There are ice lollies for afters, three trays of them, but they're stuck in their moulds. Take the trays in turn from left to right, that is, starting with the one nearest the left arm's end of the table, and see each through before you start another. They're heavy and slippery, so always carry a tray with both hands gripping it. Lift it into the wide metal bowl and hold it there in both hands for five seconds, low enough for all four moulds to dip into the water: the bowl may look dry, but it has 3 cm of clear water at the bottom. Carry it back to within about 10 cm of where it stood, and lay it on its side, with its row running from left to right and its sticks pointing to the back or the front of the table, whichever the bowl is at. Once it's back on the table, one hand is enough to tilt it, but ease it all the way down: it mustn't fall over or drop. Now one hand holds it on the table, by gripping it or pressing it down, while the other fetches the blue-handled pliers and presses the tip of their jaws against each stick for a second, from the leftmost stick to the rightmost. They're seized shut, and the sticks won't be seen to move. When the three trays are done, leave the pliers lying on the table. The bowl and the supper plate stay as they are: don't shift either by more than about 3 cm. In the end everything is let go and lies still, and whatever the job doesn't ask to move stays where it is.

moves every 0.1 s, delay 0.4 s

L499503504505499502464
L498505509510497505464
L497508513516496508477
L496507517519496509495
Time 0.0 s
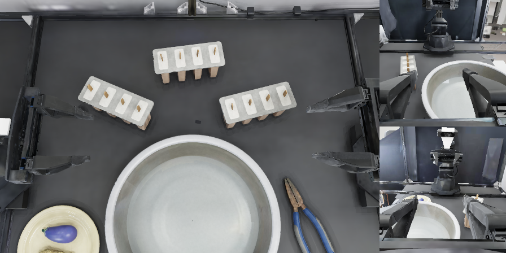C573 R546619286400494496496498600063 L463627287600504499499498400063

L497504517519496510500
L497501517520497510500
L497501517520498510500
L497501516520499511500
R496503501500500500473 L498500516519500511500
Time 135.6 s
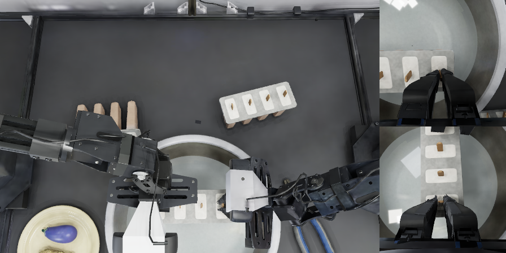C573 R516668263436576498503505600008 L487667261500597475400501501003

R503514497503497498493 L500511500
R503511497502497498493 L500508500
R502506497 L500505500
R502504497 L499502500
R501502498
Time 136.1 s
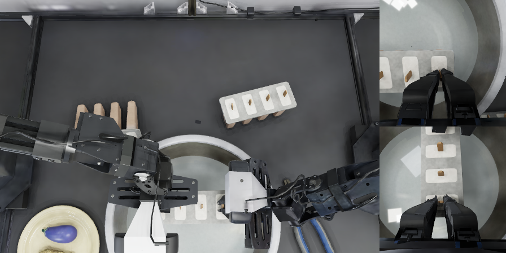C573 R516670263436577498502504600008 L487669260500597475400500501003

R501502499
R501501498
R501501499
hold
R501501499
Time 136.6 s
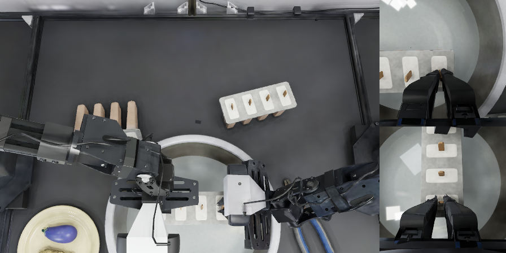C573 R516671263437577498500503600008 L488670260499597475400500502003

hold
hold
hold
hold
hold
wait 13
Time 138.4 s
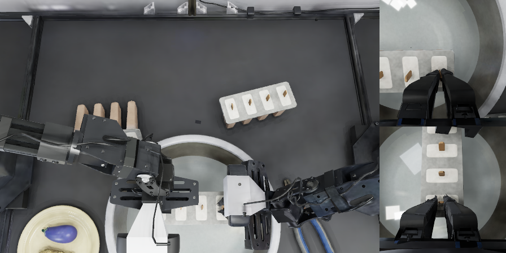C573 R516671263437578498500503600008 L488671260499597475400500502003

hold
hold
hold
hold
hold
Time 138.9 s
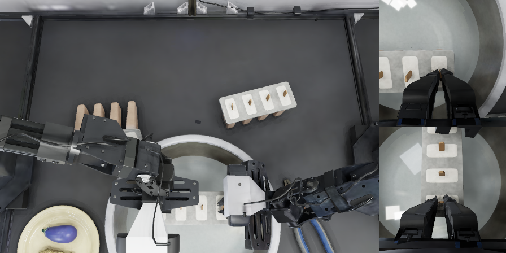C573 R516671263437578498500503600008 L488671260499597475400500502003

hold
hold
hold
hold
hold
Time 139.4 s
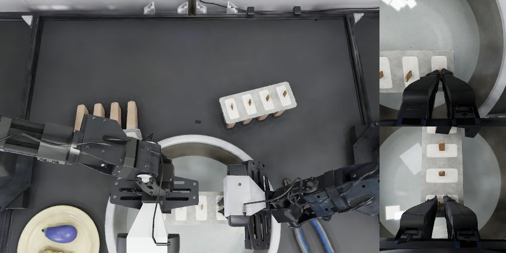C573 R516671263437578498500503600008 L488671260499597475400500502003

hold
hold
hold
hold
hold
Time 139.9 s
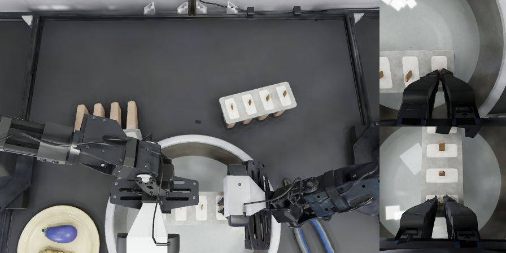C573 R516671263437578498500503600008 L488671260499597475400500502003

hold
hold
hold
hold
hold
